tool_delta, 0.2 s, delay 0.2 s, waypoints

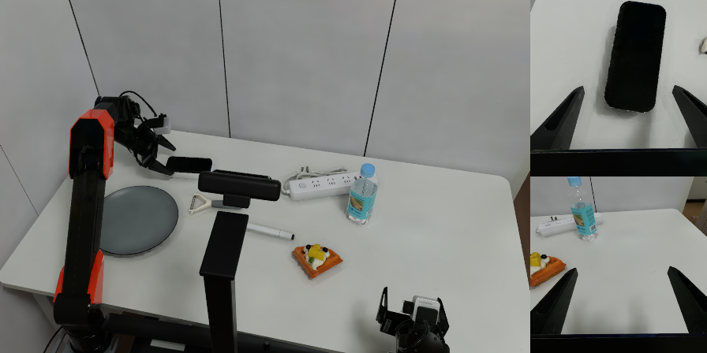R 277 827 486, 22 11 97, 97 5 -22, 94. L -268 906 967, 72 70 7, 8 1 -100, 94. Camera 945, 0 71 71, 100 1 0

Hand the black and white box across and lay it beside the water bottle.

L497503517500500498500
